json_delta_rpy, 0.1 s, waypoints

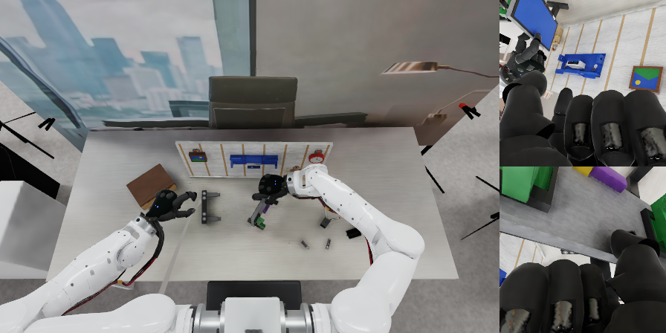R 420 -44 155, -41 25 -87, -54 -84 1, 12, tips -12 -137 189, -5 -154 187, -19 -118 105, -9 -115 98, 5 -116 88. L 368 193 280, 3 -85 -52, 99 -5 14, 21, tips -17 141 198, -11 164 191, -13 122 113, 1 121 103, 13 122 90. Camera 22 -5 1233, 45 1 -89, -2 -100 -2

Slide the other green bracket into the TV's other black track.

{"right": {"position": {"x": -2.2, "y": 0.4, "z": -8.8}, "rotation": {"roll": -0.1, "pitch": 0.1, "yaw": 0.0}, "grip": 0.00, "thumb": {"thumb_x": -0.6, "thumb_y": -0.2, "thumb_z": 0.1}, "index": {"index_x": -0.1, "index_y": -0.2, "index_z": 0.1}}, "left": {"position": {"x": 0.0, "y": -0.5, "z": -0.4}, "rotation": {"roll": 0.4, "pitch": -0.8, "yaw": -0.3}, "grip": 0.26, "thumb": {"thumb_x": 0.6, "thumb_y": 0.4, "thumb_z": -0.2}, "index": {"index_x": 0.3, "index_y": -0.4, "index_z": -0.3}, "ring": {"ring_x": -0.1, "ring_y": 0.1, "ring_z": -0.1}, "little": {"little_x": -0.1, "little_y": 0.1, "little_z": -0.1}}}
